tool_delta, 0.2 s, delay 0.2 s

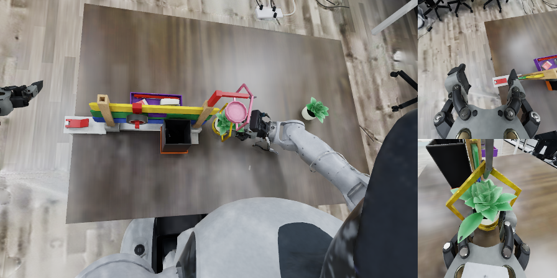R 284 804 281, -95 26 19, 20 0 98, 53. L -299 606 276, 11 56 82, 99 0 -13, 86. Camera 875, 25 94 25, 97 -26 0

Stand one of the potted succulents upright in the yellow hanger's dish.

R500500500500500500514 L500500500500500500499
